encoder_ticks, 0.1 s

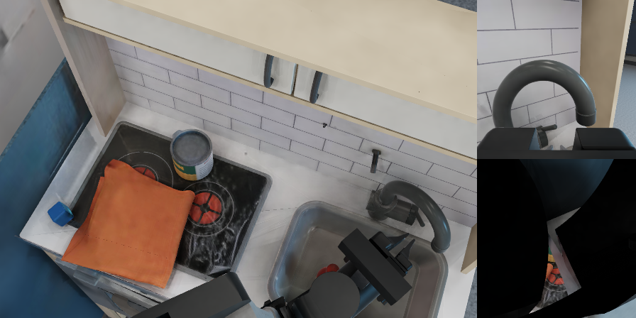R joints -39 130 55 74 -11 2, 446 -322 39, 88 -47 -2, -47 -88 -4, 8. Camera 116 -203 845, 40 17 -90, 38 -92 0
1599,3528,2671,2891,1917,2073,8

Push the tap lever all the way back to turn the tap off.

1599,3527,2674,2883,1923,2076,10
